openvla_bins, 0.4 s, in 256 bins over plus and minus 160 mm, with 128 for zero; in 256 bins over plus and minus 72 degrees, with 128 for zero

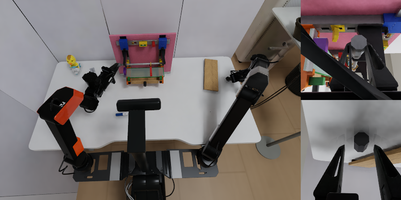R 496 -137 966, -18 2 98, -92 34 -18, 40. L -178 -183 829, 46 -77 43, -2 -50 -87, 19. Camera 806, -1 -49 -87

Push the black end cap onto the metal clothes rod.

127 128 133 129 128 128 86 134 128 128 128 128 128 16
